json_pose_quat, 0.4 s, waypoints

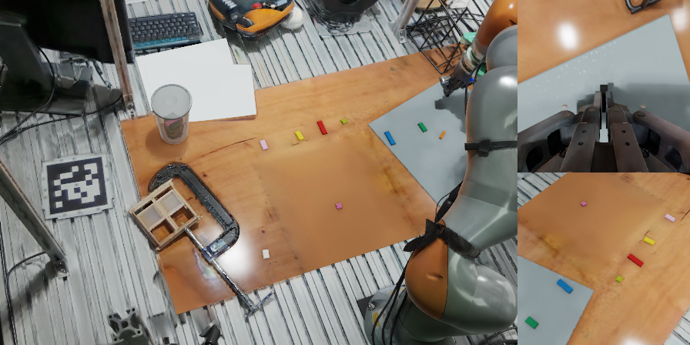R 609 -448 46, 12 -2 -99, -14 -99 0, 6. Camera -76 569 1345, 40 -23 -89, -32 -94 10
{"arm": {"position": [0.609, -0.448, 0.046], "rotation": [0.006, 0.996, -0.071, 0.060], "gripper": 0.006}}

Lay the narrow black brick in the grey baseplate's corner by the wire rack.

{"arm": {"position": [0.638, -0.504, 0.034], "rotation": [0.009, 0.993, -0.079, 0.084], "gripper": 0.000}}
